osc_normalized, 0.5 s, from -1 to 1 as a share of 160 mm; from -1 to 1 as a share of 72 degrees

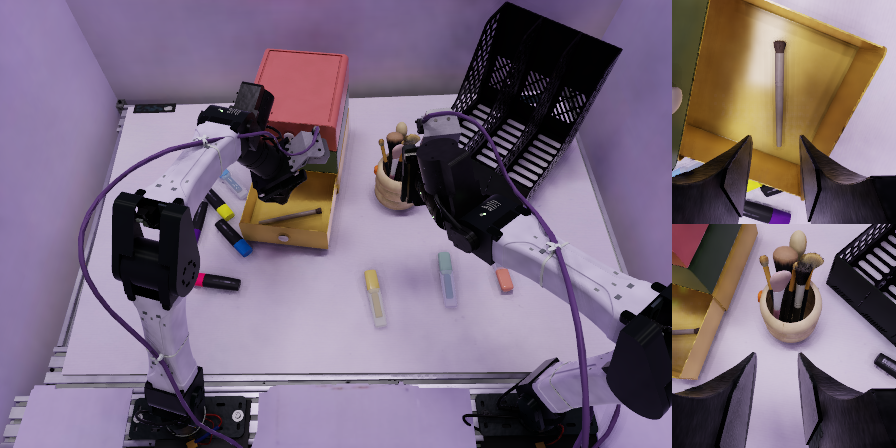R 367 -104 221, 90 16 -40, 15 -99 -5, 33. L 408 144 119, 16 -47 -87, -97 -22 -6, 38. Camera -184 20 942, 53 2 -85, -1 -100 -3

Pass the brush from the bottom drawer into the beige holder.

[0.000, 0.000, 0.000, 0.000, 0.000, 0.000, 0.19, -0.003, 0.013, -0.086, 0.008, 0.005, 0.012, 0.11]
